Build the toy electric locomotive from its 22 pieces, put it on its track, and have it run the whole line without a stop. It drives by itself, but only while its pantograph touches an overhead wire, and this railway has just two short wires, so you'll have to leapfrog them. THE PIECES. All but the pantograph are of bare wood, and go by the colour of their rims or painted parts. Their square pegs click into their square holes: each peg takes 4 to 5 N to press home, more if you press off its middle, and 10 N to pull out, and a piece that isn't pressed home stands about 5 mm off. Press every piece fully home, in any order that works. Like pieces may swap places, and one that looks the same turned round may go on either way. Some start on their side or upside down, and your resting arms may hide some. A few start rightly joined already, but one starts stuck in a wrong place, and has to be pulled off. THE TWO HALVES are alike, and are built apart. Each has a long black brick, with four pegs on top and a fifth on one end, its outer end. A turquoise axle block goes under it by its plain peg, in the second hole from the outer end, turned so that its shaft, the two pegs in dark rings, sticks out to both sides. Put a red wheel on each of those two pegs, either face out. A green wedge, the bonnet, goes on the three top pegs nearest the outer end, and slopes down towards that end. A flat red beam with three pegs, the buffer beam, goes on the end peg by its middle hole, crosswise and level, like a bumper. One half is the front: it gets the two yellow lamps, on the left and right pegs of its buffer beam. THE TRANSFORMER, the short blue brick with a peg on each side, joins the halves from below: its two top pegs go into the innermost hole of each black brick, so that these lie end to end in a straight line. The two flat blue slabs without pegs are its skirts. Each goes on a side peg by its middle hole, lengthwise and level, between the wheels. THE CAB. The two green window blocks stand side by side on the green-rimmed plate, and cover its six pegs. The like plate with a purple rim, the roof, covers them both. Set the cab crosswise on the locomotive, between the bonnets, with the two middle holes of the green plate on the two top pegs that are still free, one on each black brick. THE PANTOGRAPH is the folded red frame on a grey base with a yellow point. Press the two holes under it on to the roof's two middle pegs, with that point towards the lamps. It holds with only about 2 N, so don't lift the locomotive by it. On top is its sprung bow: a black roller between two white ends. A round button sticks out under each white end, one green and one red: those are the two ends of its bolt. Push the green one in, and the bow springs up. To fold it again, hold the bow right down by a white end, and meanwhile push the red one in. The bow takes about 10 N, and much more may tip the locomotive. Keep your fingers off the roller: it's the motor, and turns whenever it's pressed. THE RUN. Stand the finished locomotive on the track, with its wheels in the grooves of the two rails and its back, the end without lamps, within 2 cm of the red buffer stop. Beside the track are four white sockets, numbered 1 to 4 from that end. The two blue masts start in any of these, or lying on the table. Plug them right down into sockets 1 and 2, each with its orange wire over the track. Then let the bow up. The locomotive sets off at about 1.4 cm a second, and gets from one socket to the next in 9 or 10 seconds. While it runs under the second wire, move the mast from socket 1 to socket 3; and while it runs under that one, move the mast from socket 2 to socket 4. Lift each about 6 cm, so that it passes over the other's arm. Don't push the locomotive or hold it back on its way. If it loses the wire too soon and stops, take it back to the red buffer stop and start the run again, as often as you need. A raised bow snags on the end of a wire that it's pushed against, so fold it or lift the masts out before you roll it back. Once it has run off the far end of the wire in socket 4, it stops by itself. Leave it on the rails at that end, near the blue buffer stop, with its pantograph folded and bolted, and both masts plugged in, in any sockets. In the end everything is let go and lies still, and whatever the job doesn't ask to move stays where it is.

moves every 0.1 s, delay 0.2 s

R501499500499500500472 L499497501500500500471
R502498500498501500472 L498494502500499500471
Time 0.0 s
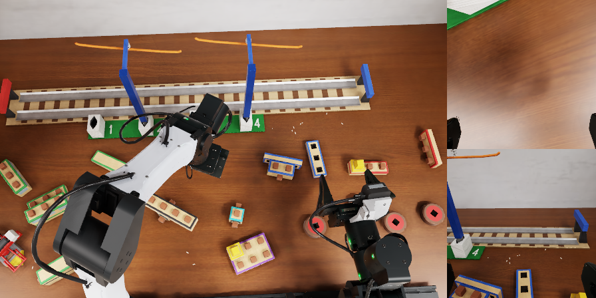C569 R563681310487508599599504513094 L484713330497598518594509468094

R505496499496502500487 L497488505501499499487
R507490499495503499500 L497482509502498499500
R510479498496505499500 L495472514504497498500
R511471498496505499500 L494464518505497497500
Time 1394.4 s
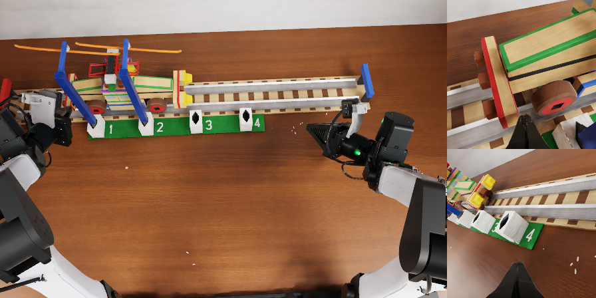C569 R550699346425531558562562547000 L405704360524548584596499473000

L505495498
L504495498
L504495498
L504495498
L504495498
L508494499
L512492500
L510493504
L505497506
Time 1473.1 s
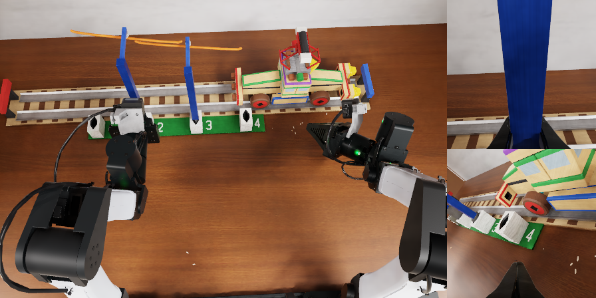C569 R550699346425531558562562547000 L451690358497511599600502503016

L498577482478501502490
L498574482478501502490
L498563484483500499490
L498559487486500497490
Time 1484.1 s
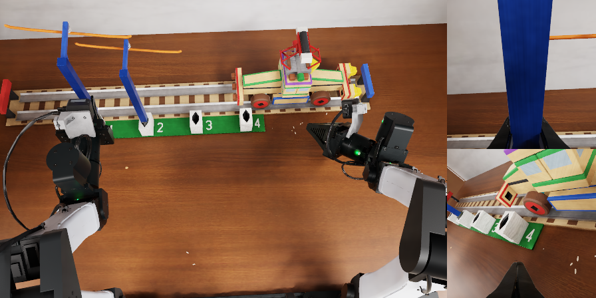C569 R550699346425531558562562547000 L427674351492503600599507508016

L485505519503505503490
L492501513503505502490
L495498511503504502490
L498510505498504500490
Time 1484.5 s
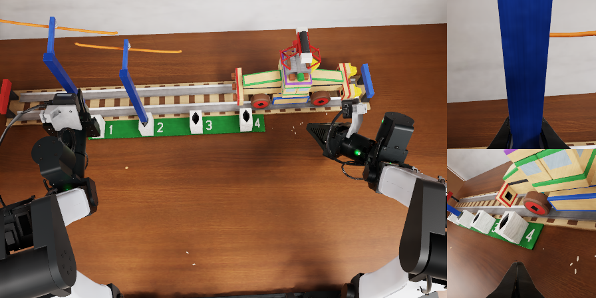C569 R550699346425531558562562547000 L419676356494500600599508506016

L501524499493503499490
L501528498492503498490
L501529497491502498490
L501531496491502497490
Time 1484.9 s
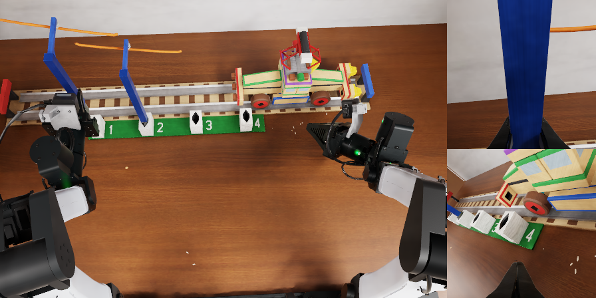C569 R550699346425531558562562547000 L419678357496500600600508504016

L501530496491501498490
L501530495492501497490
L501531495491501497490
L500525497493501498490
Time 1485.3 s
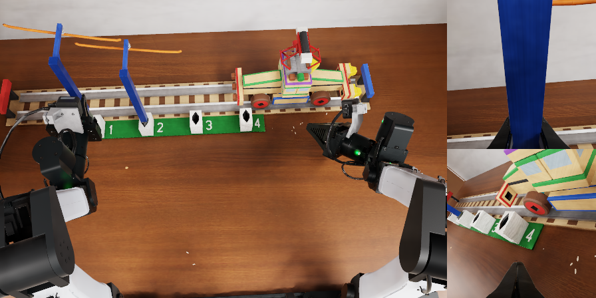C569 R550699346425531558562562547000 L419684356496507600600507503016

L499517500495501498490
L500527496494501498490
L501540492492501497490
L502542491492501497490
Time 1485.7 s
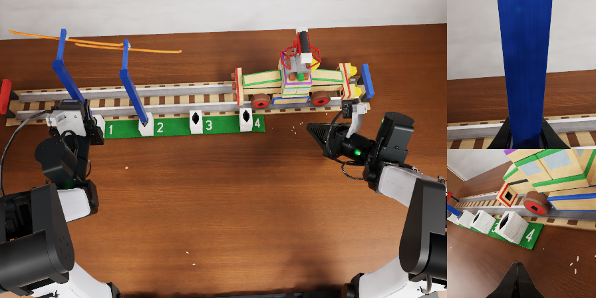C569 R550699346425531558562562547000 L419688356497511599600506503016

L504553488487501495490
L504566485482500494490
L505578482479500492490
L505576482478500492490
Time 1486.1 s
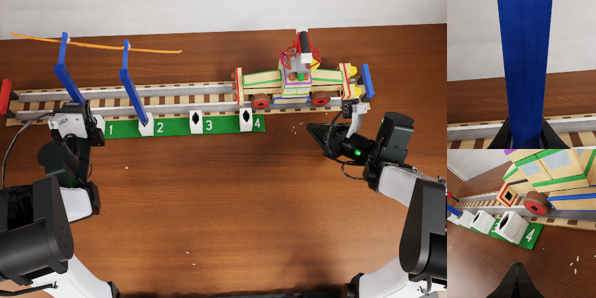C569 R550699346425531558562562547000 L419689356496508600600507503016

L505570484481500490490
L505572487482500489490
L505573487481500489490
L505572486480500489490
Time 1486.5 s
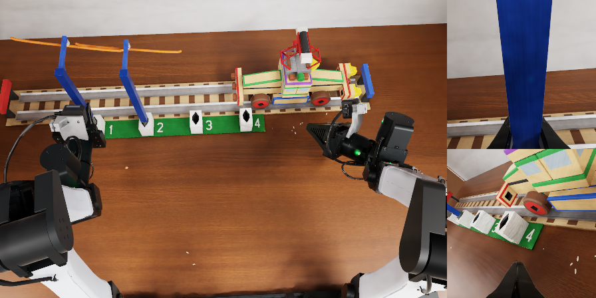C569 R550699346425531558562562547000 L419692356496507600600506504016

L506570485479501495490
L507569485480502500490
L507567485480502498524
L506565486480502496524
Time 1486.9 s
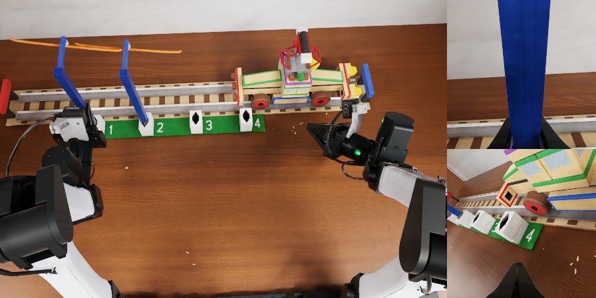C569 R550699346425531558562562547000 L419692356495504600600504504016

L505549491485502497519
L502510498497502500500
L502505489
L502506480497502499500
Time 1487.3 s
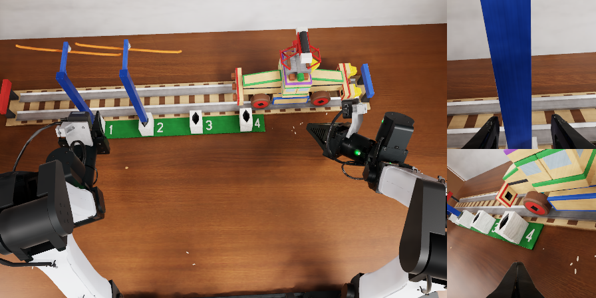C569 R550699346425531558562562547000 L419700355496513599600504504039

L503503467497501498500
L503506461495501497500
L504508464494502496500
L503501470494502496500
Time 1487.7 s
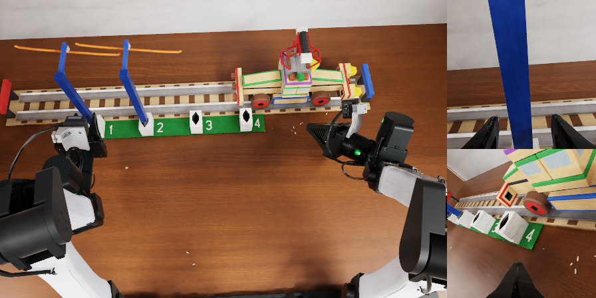C569 R550699346425531558562562547000 L419696350495508600600506504039

L504496473494502495500
L504495477495502495500
L504500481496502495500
L504513486493502494500
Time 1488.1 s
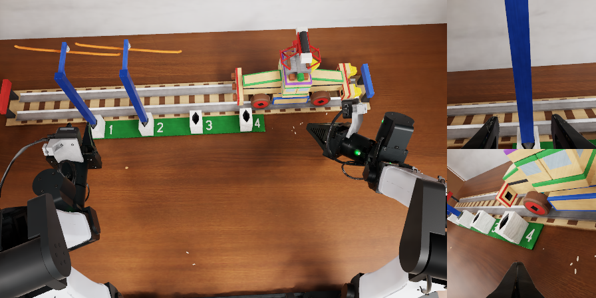C569 R550699346425531558562562547000 L418688342495507600600506505039

L504522490492502494500
L503524492492502494500
L503525493492502494500
L503525493492502494500
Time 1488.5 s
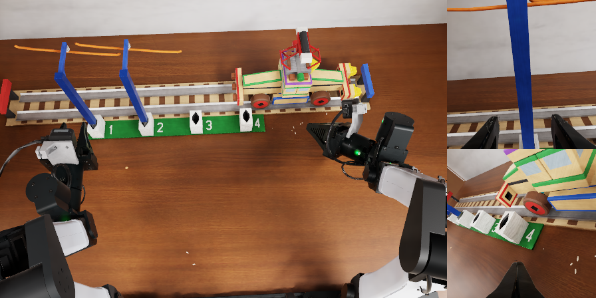C569 R550699346425531558562562547000 L419684339495504600600506505039

L503524493492502494500
L503524493492501494500
L503524493492501495500
L503525493492501495500
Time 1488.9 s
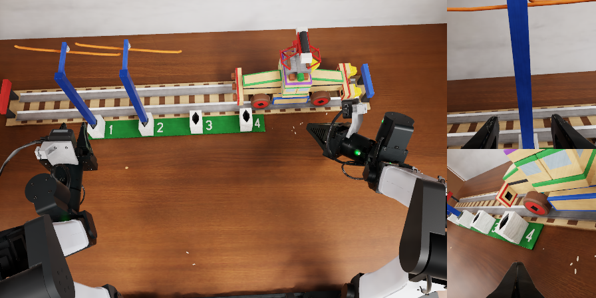C569 R550699346425531558562562547000 L418684339496504600600505504039

L503524493492501495500
L503525493492501495500
L503525493492501495500
L503525493492501495500
L503525493492501495500
L503524493492501495500
L502521495493501495500
L502515497495501496500
L502513498496501497500
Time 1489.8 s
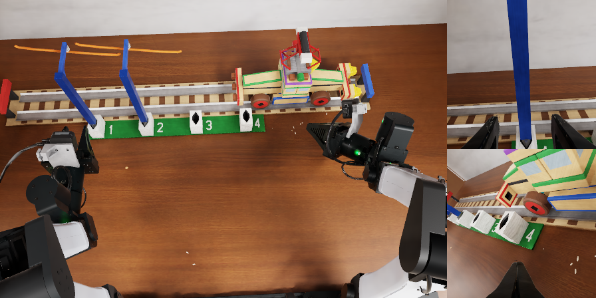C569 R550699346425531558562562547000 L419686338496508600600504504039

L501513498496501497500
L501513498496501497500
L501513498496501497500
L501513498496501498500
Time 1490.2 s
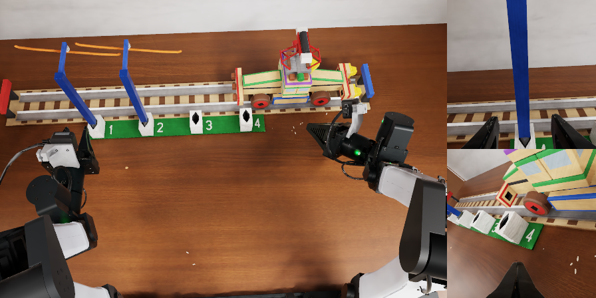C569 R550699346425531558562562547000 L419686338496508600600503503039

L501513498496500498500
L501513498496500498500
L501513498496500498500
L501513498496500498500
L501513498496500498500
L501513498496500498500
L500511499496500498500
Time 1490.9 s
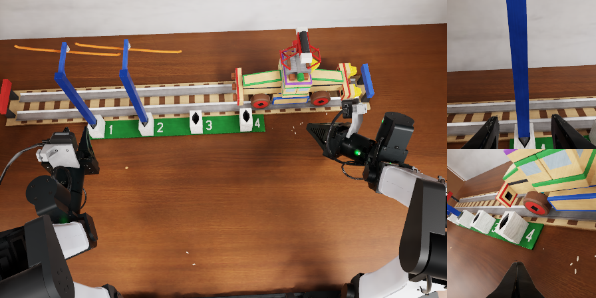C569 R550699346425531558562562547000 L419687338497508600600503503039

L500508500497500498500
L500503500
hold
hold
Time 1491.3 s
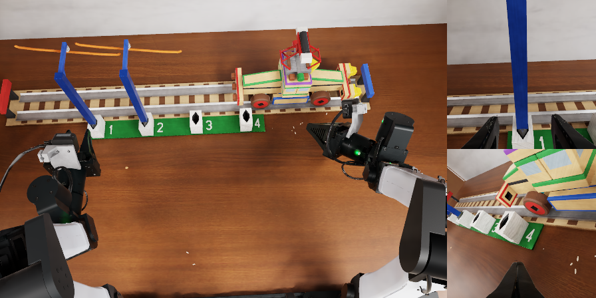C569 R550699346425531558562562547000 L419689338497511599600501503039

hold
hold
hold
hold
hold
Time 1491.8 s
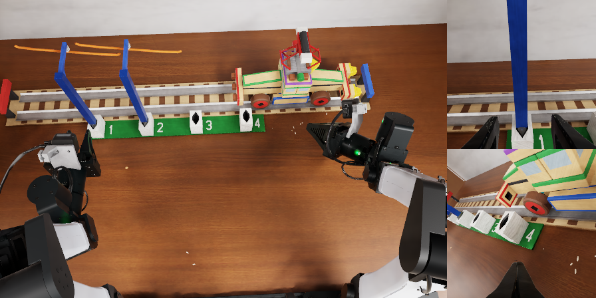C569 R550699346425531558562562547000 L419689337497512599600501503039

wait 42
R501498501499501500500 L498499502500500500488
R503496503 L496499503499499499488
R506492505496503500500 L492497506498498498494
R509486509496504500500 L489494507498496497500
R514475515497506500500 L484487510499494495500
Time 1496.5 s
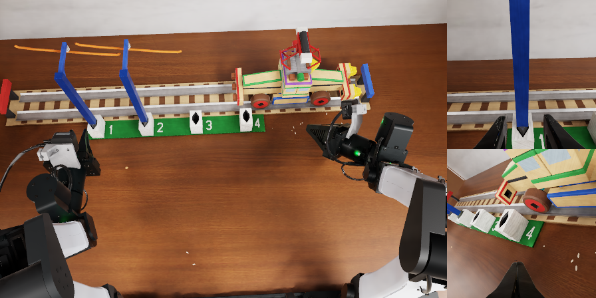C569 R550700345424533557562565545000 L419690338497514599600500503028

R518467518496507499500 L480483511499493494500
R522458516493509500500 L473477512497490492500
R525451515491511500500 L470471512496488490500
R527441508489512500500 L467459508496485489500
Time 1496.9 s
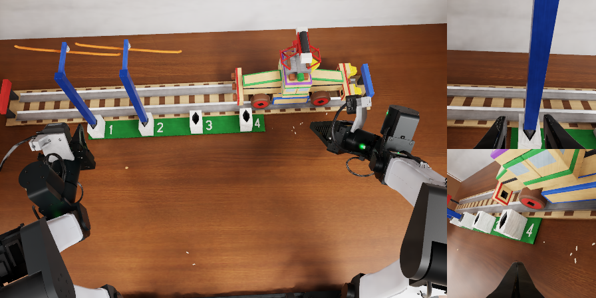C569 R553697346426538555562571534000 L415690342494522597600493507028

R528434502488513499500 L465451504496483489500
R523433499489513499500 L468448497496482490500
R519436498489513498500 L472447493497483491500
R511447505487513498500 L481452490498485492500
